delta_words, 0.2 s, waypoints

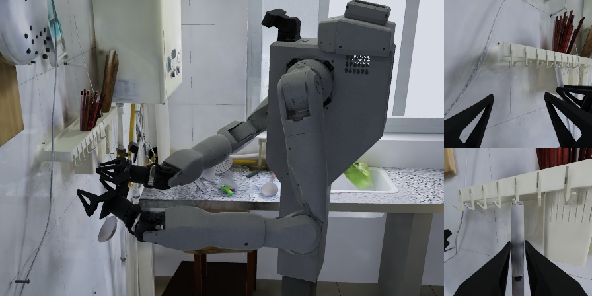R -387 580 1393, -93 -27 -26, -29 4 96, 26. L -371 569 1237, -81 -38 44, 48 0 88, 89. Camera 1078, 0 34 94, 100 0 0

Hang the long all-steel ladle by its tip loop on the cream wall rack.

R left 7 down 3 tipleft 6 close 26 L up 1 near 1 tipaway 0 close 1
